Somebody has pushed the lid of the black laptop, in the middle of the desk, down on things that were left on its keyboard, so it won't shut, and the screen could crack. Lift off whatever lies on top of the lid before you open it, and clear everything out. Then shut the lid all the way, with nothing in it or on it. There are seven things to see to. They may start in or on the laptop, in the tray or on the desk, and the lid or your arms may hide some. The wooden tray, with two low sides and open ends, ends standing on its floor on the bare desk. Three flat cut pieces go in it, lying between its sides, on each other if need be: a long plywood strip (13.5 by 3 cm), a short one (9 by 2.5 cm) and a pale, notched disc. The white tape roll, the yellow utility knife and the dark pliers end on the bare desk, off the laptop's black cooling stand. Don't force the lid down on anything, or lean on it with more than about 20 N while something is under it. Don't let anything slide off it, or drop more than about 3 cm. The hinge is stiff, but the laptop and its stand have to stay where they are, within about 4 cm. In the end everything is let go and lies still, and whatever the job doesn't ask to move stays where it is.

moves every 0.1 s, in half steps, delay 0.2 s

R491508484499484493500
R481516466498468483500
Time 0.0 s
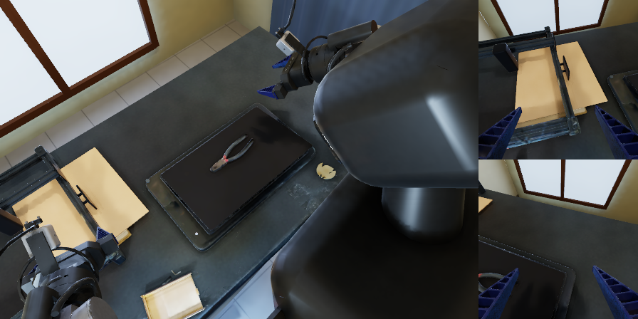C560 R518663412426557536543500590104e623635359 L413665297456557569585503552103e487653213

R474522456497458476490
R469526447497450473490
R468528446497448473489
R468528446497448473493
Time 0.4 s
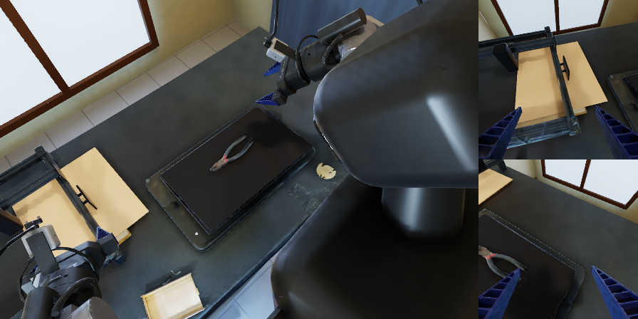C560 R513667402429569513513496599095e618629368 L413665297456557569585503552103e487653213

R468526446496448471490
R468524446496448471493
R468524446497448473491
R467526441496448471493
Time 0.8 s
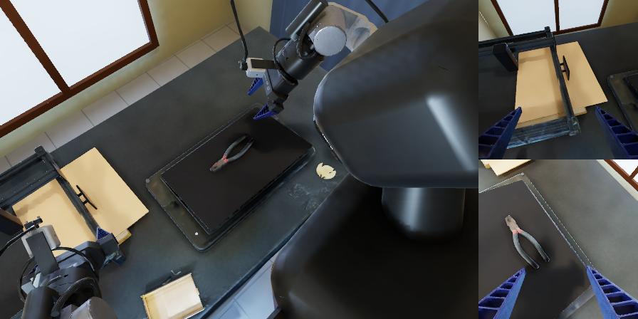C560 R507672391445583486473499596083e602624378 L413665297456557569585503552103e487653213

R467524441496448471491
R465524443496448471493
R471520451497456476493
R477516459497462479495
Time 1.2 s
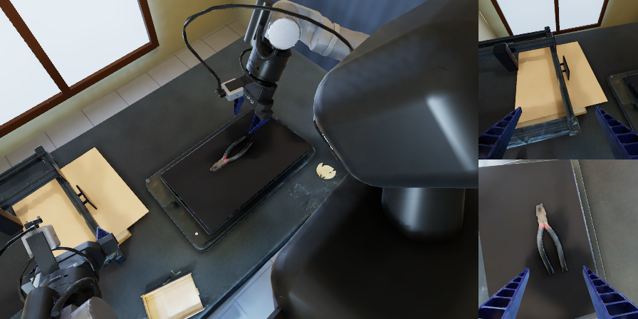C560 R500679377476591467436511576071e578621382 L413665297456557569585503552103e487653213

R488510481498480489500e452476497
R496504495e491482505
R504502505
hold
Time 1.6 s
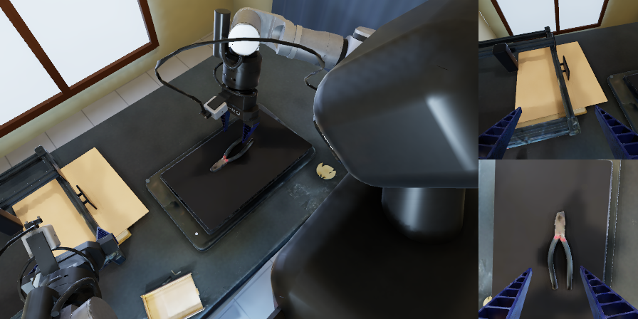C560 R497680374487592464428516567068e566618381 L413665297456557569585503552103e487653213

hold
hold
hold
hold
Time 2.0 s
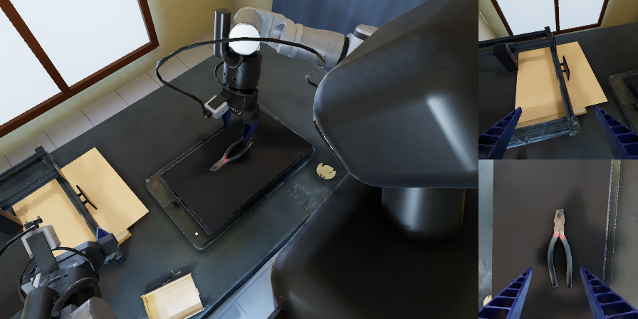C560 R497680374487592464428517567068e566618381 L413665297456557569585503552103e487653213

hold
R497522497
R493544495500498500500
R494566490500498497493
R492574485500498497493
R497562484e491514489
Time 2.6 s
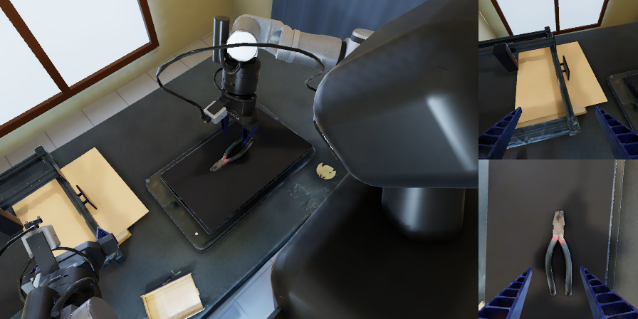C560 R496688372487592463427517566065e565620380 L413665297456557569585503552103e487653213

R499544487e496506495
R499522493
R499512496
R500506500500500500460
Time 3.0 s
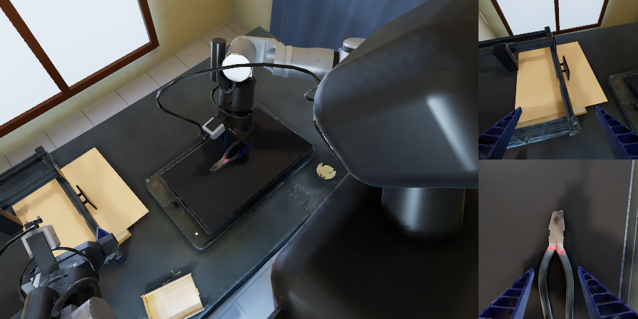C560 R495697369488592463427517566062e563623378 L413665297456557569585503552103e487653213

R503504500500500500460
R502502499500500500460
R500502500500500500460
R501502502502500499460
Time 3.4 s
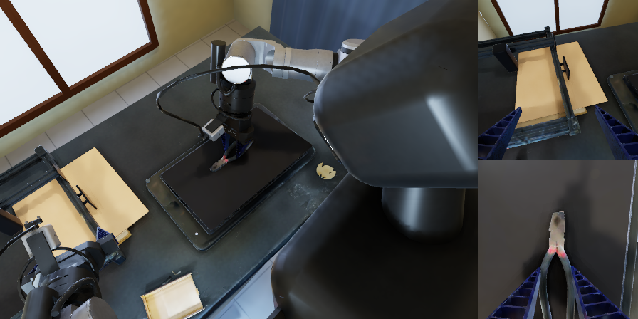C560 R495697369488592462427517566043e563623377 L413665297456557569585503552103e487653213

R501502502502500499460
R503476503 L527506506503504497491
R504450505500502500490 L553514512506508495491
R516434539503520503490 L588522518511514491479
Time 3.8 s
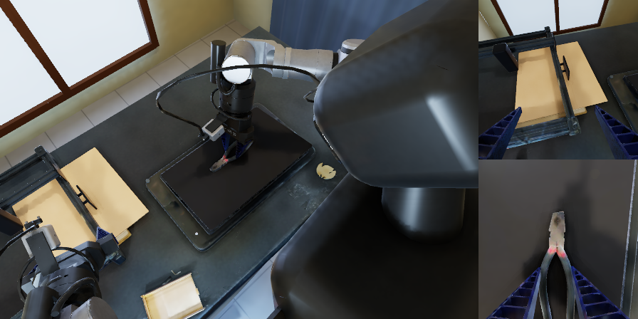C560 R496695369489592463427518566043e566621379 L417666297458557571586501551097e491654211

R534436569505536503490 L612528521514518488483
R553464594508548501490 L620530522514518488475
R557486599507552502490 L620530522514518488483
R564498606510554502490 L620530522515518487475
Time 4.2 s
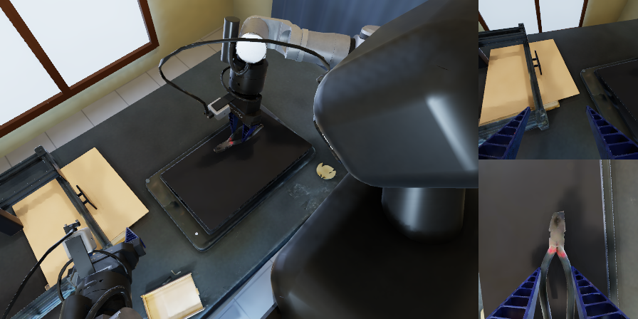C560 R502686382480593470445515582043e575618383 L436671301470553579591491541070e503655208

R564496609510556502490 L619530520515518487483e570480462
R562496610510554502490 L619530520514518488475e561472457
R564498612511556501490 L622534521514518488483
R565498613511556501490 L622530523514518485475
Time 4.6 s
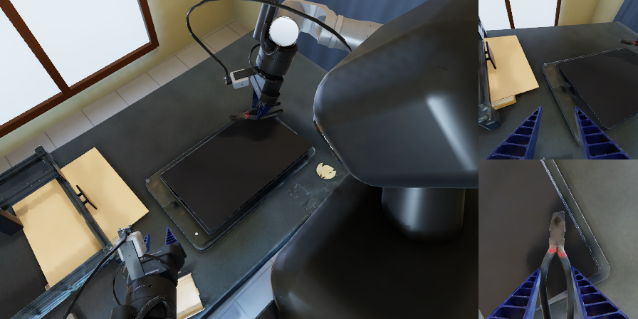C560 R515686404470594486483509598043e591614385 L461676306485546588595480526038e518653203

R565498613510556502490 L620532522514518485483e536472471
R560512607510554502490 L609548518514516488483e516472467
R559528600508550501490 L601570512509516486491
R541558568506532500490 L559574507505508490492
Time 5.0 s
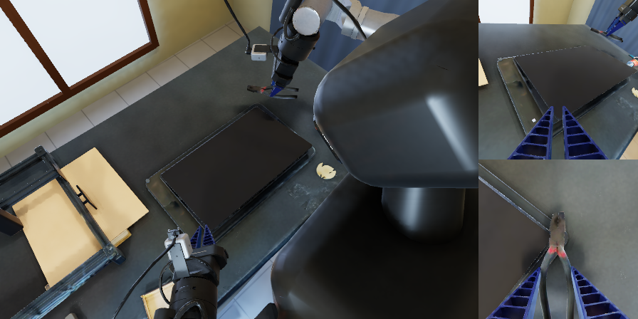C560 R529688429467594508528502596043e598614384 L488685311503535594595470509004e527648199

R523578541504518499490 L521570503
R509590511502508499490 L504540502e467498487
R505588506 L503512500e458492476
R503564503
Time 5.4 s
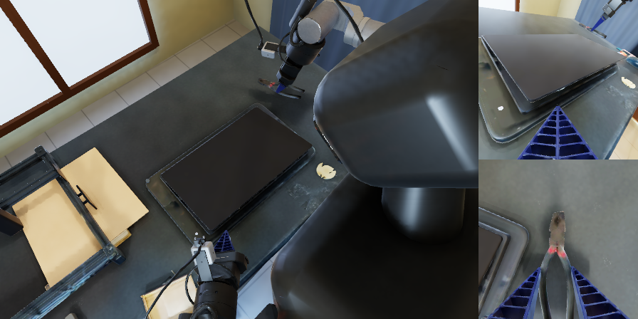C560 R533702436468594514539500592043e598618383 L493696312505534594594467507000e527648198

R503538503
R501512507500500500519
R500502506500500500519 Le479496492
R501502502500502500516 Le479496492
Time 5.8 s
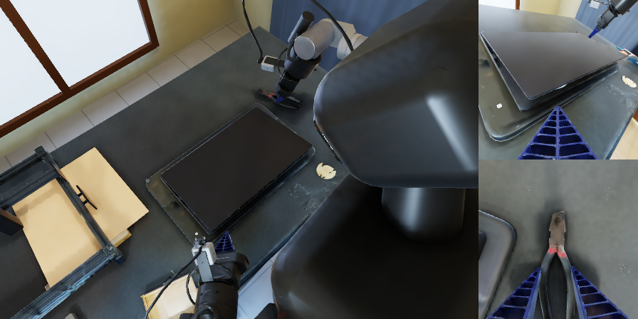C560 R534711436469594514539500592052e595623381 L493696312505534594594467507000e523647195

hold
hold
hold
hold
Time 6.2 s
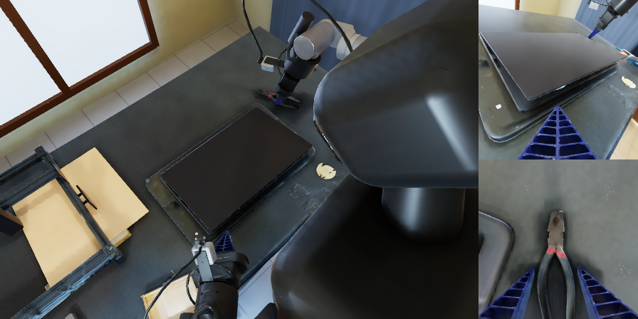C560 R534711436469594514540500592061e594623381 L493696312506534594594467506000e522646194

hold
hold
hold
hold
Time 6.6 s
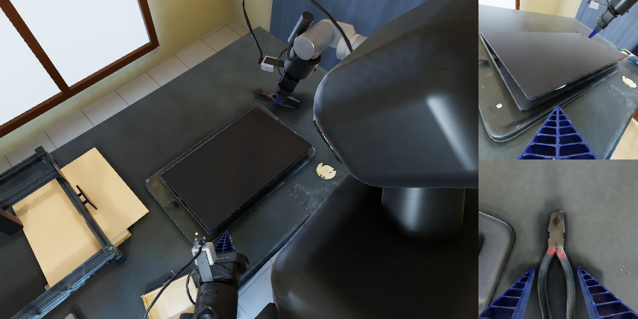C560 R534711436469594514540500592061e595622381 L493696312506534594594467506000e521647195

R501480502 L500504518
R503460500 L500506537
R516436494498500494500 L501506550
R526424485495500491500 L501508552e473524529
R541420480494498487500 L503504543e470518521
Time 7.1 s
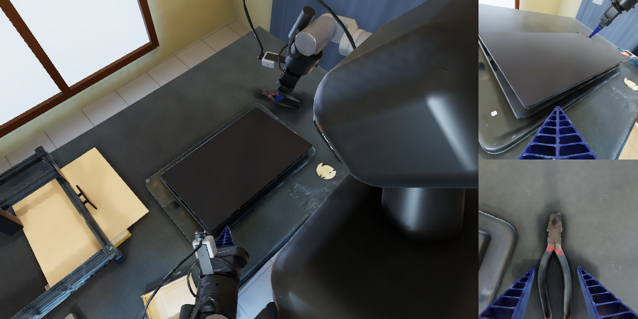C560 R536704436471595513540499592061e597619383 L493697318506534594594467507000e519649198

R554424471490498482500 L504502531
R545442476492500485500 L503500521
R529458482495500491500 L502496517
R514482485496500495500 L498476513e491502502
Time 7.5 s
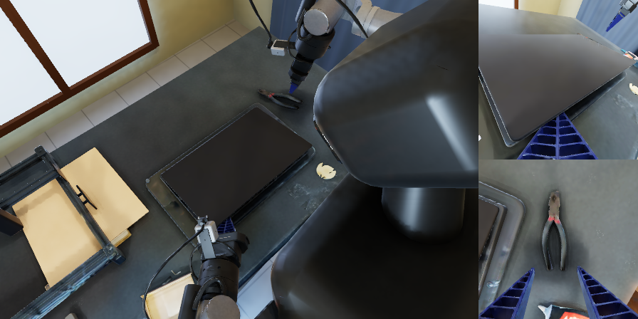C560 R546689432482598509540499592061e603610384 L494698325506535594594466507000e516652202

R502494496 L495456510e496500498
L491430514501500502500
L486416518500500503500
L477402525498500504500
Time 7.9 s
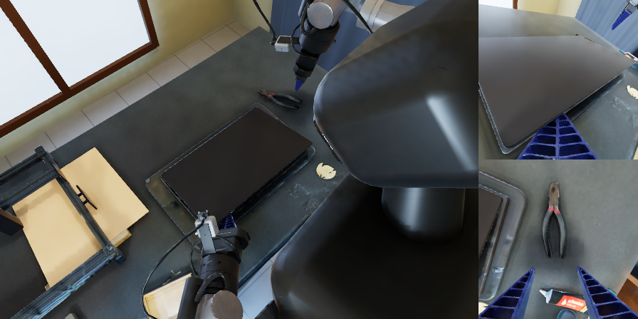C560 R548687431484598508540499592061e604608385 L494691326507537593594465507000e516654204

L471396531498498504500
L463392540500498506500
L460398543497500505500e418524561
L456404550498502507500e393516570
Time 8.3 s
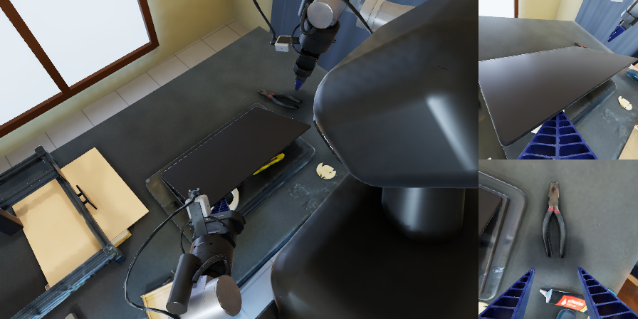C560 R548687430485598508540499592061e604608385 L490676331506542591593466509000e512657212

L453412552497502508500
L447420558495500507500
L442426561497502508500
L439436564497502508500e398464587
